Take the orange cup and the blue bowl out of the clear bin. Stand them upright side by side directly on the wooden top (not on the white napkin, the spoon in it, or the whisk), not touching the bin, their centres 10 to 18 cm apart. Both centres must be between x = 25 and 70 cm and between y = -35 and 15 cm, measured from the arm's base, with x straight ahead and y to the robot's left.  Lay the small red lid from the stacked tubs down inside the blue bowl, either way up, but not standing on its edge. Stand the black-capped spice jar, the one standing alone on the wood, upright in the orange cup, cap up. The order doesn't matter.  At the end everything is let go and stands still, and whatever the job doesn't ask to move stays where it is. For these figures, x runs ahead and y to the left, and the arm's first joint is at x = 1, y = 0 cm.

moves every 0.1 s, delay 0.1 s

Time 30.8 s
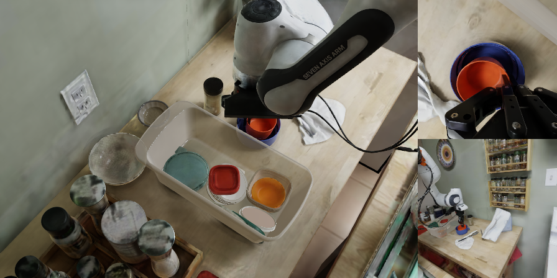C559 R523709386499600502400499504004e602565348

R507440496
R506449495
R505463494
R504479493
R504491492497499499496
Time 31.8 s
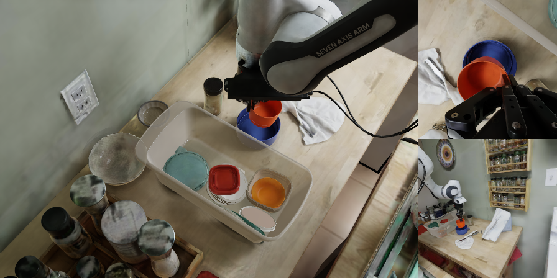C559 R524695385500600501400500505004e609561342

R502498501
R502500501
hold
hold
hold
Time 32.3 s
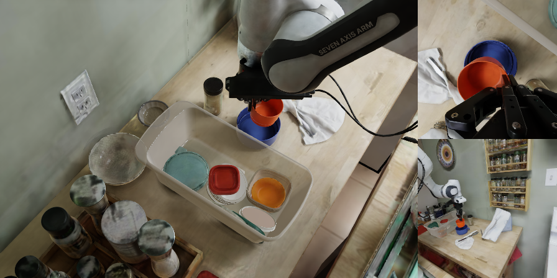C559 R525694385499600501400499505004e610561341

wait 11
R494500515500507499496
R489500529500514498496
R487500531500515498496
R484503539499519496496
R483505543498521495496
R484506537498518495496
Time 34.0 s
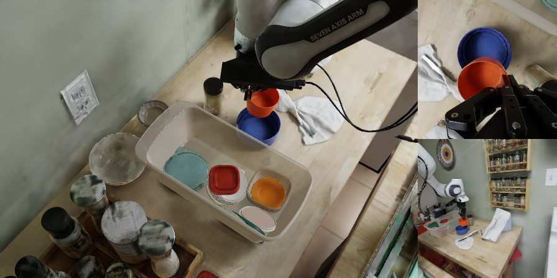C559 R522693393499600501402499519004e608562344

R483506541498520494496
R482506543498522494496
R484505536498519494496
R483506540498520494496
R482508542498522494496
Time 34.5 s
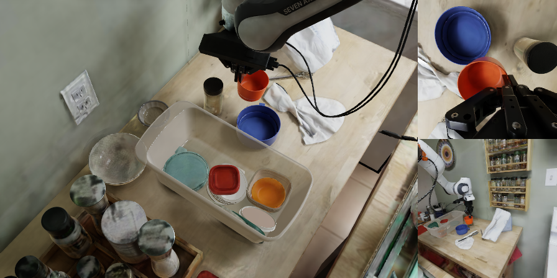C559 R517693407502600499409502542004e601567352

R485508534499519495496
R486517532498517495496
R487526528498516495496
R489534521498512496496
R492538515498508496496
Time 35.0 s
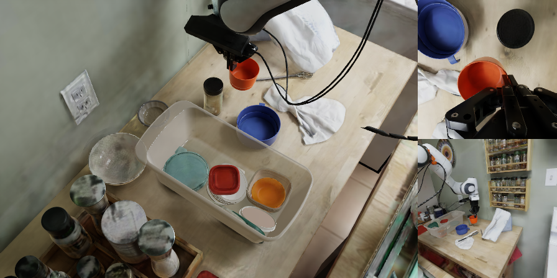C559 R513697418504600497419505559004e594573359

R494537509499505497496
R494530507500504498496
R494525506500503499496
R494520506501503499496
R495517505501503499496
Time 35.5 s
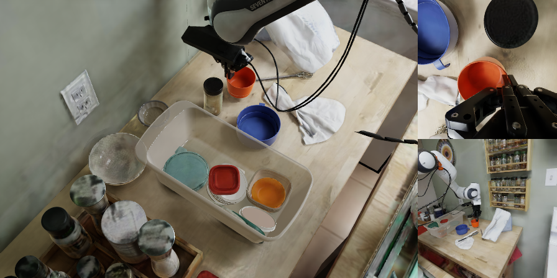C559 R513707419506600495421508560004e590578363

R495516505501503499496
R496515505501503499496
R496516505
R496516505
R496514505
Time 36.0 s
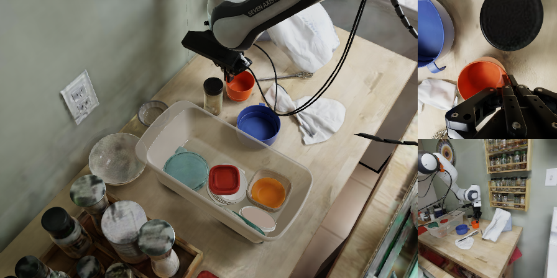C559 R513710420506600496421507561004e588579364

R496511504
R495508504
R495506504
R495506504
R496506504501502499524
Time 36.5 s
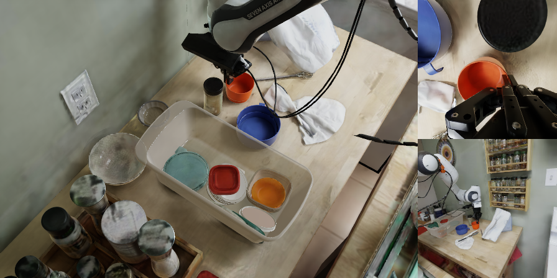C559 R513712420506600496421507561004e588580364

R497506503501502499524
R497505502500501499521
R498503501500501499513
hold
hold
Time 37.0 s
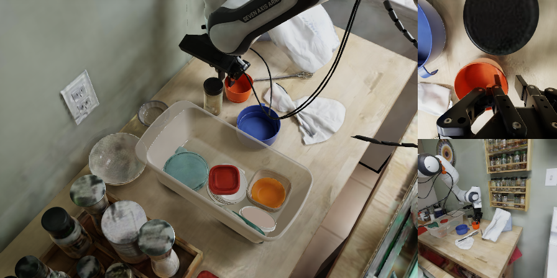C559 R511714421506600496422507563028e586582365

R502498499
R502498499
R502498499
R502498498
R502498498
R502498498
R502498499
R501498499
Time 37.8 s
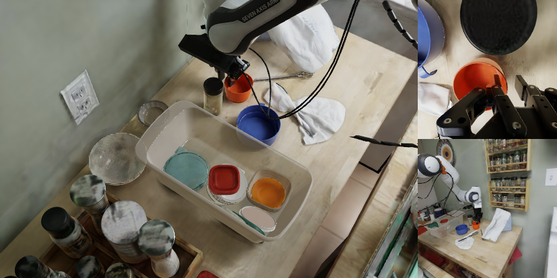C559 R511714421507600496422508563028e586582365

R501498499
R501498499
R501498499
R501498499
hold
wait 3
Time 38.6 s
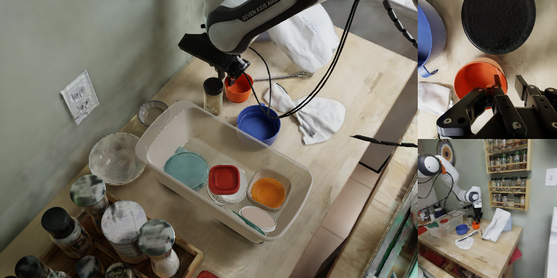C559 R511713421507600496422508563028e586582365

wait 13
R499494501
R499488501501499501500
R499468501502499503500
R500450500503499504500
R500437495503500505500
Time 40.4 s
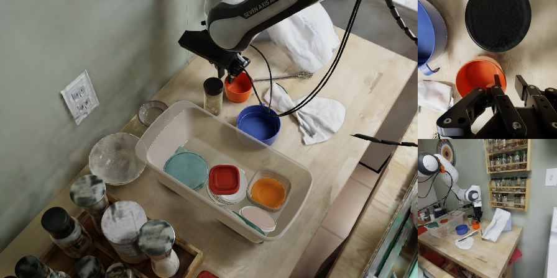C559 R511709421505600497422506563028e588580363

R500431489504500505500
R494440473503500503526
R488452459501500501526
R486471456500500500540
R487486463500501499537
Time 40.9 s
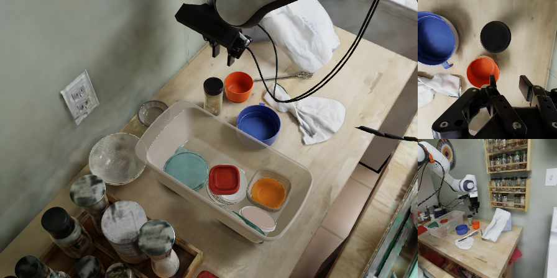C559 R507687415499600501421499561045e596570355

R491496474500502499529
R495500484500503498520
R496500490500503498511
R496499492501503499500
R496498492
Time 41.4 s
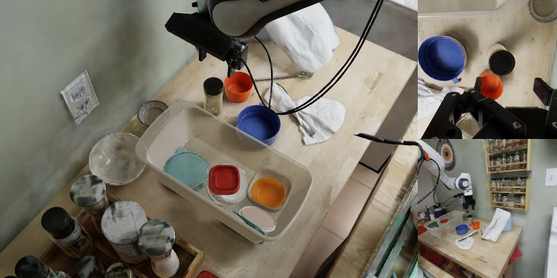C559 R504685406499600500421499561078e597568351

R496497492
R496497491
R496497493
R497498496
R499499499
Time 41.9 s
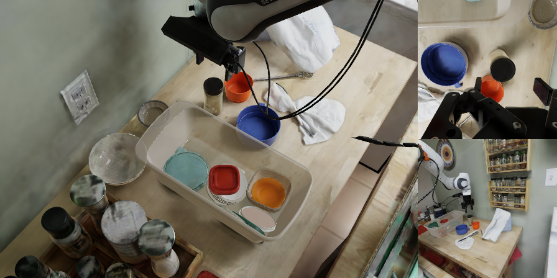C559 R502684402499600500421499561078e597568350

hold
hold
hold
R500514501
R499529502
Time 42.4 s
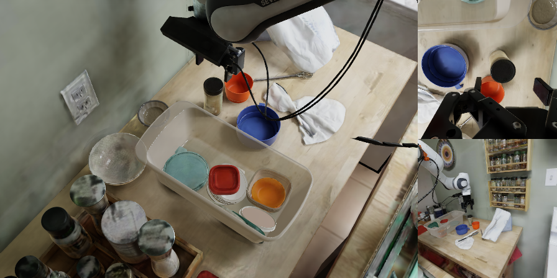C559 R502684402499600500422499563078e597568350

R499532503
R496541505
R494545507
R493542507
R493538507
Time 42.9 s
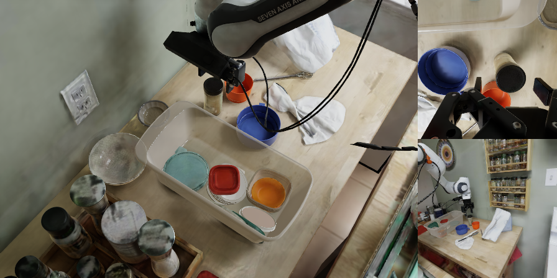C559 R504695401501600499422501563078e594570352

R493531507
R494525508
R494518508
R495514508
R495510508
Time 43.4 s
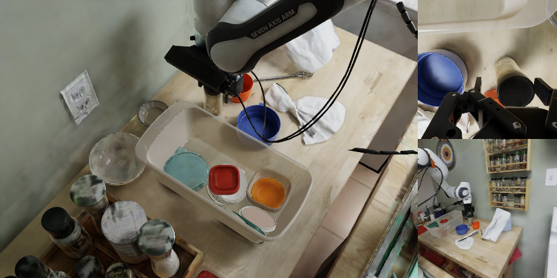C559 R503703401501600499422501563078e590573354

R495508507
R495507507
R495507507
R495507507502499500460
R495507507502499500460
R495507506502499500460
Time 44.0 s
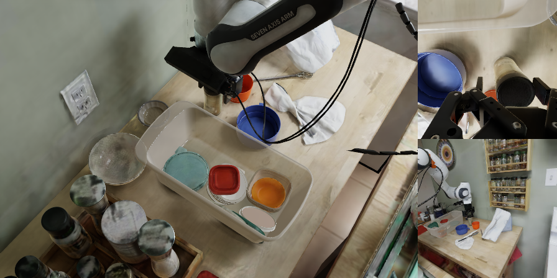C559 R503704401501600500422500563065e590573354

R495505505501500500460
R496503504501500500460
R497502502500500500460
R498502502500500500460
R499502501500500500460
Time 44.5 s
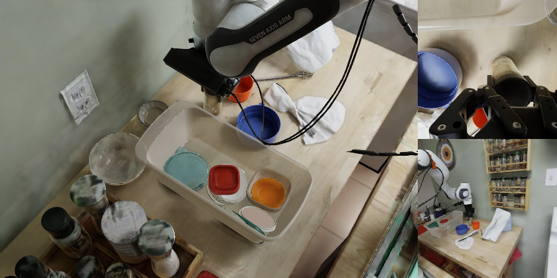C559 R502705402500600501422499562048e589574354

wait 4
R501496500
R502491499
R502478499
R502465499
R502444499
R504427497
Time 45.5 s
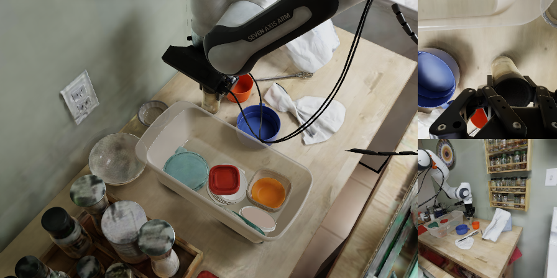C559 R501703403500600502422499563048e589574354

R506435496
R508451494
R510471493
R510485493
R510490493
